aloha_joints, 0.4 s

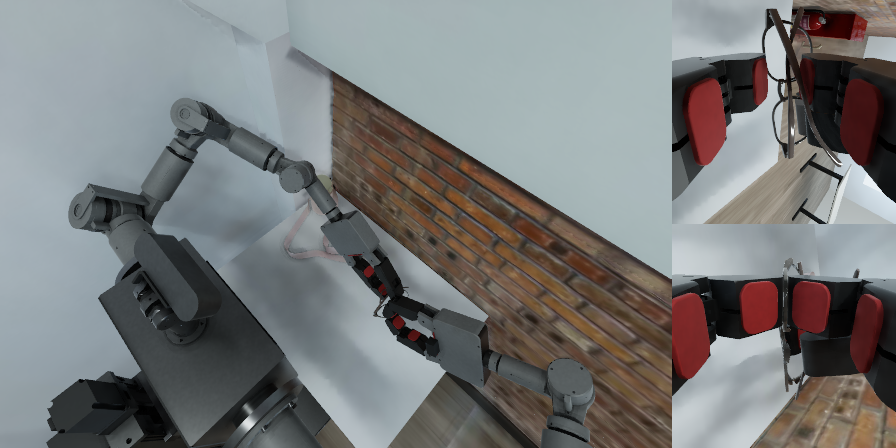R joints -2 38 2 -73 -33 -81 21, 379 -193 169, -15 84 -52, 19 54 82, 2. L joints -32 89 -158 83 18 27 -51, 437 -164 170, 1 -82 -57, 4 -57 82, 42. Camera 86 -283 1106, 37 38 -85, 72 -69 0
[-0.566, 1.550, -2.751, 1.451, 0.322, 0.468, -0.887, 0.39, -0.034, 0.659, 0.027, -1.278, -0.582, -1.413, 0.374, 0.02]

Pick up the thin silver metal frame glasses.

[-0.839, 1.745, -2.652, 1.387, 0.188, 0.577, -1.074, 0.37, -0.032, 0.631, 0.050, -1.337, -0.599, -1.381, 0.228, 0.00]
